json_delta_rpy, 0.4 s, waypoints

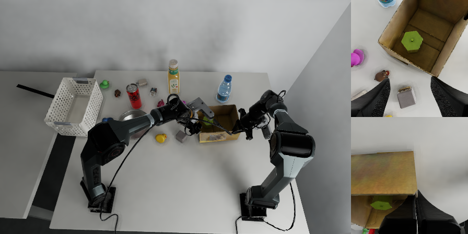R 287 -244 92, -7 42 -90, -99 -12 3, 3. L 301 -52 127, 32 -30 -90, -77 -63 -6, 68. Camera -167 -8 939, 52 3 -85, 5 -100 -1

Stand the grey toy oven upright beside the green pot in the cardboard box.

{"right": {"position": {"x": -2.5, "y": 1.1, "z": 0.7}, "rotation": {"roll": 0.3, "pitch": 0.6, "yaw": 0.2}, "grip": 0.00}, "left": {"position": {"x": -37.0, "y": 50.7, "z": -25.6}, "rotation": {"roll": -3.3, "pitch": 0.8, "yaw": 10.8}}}
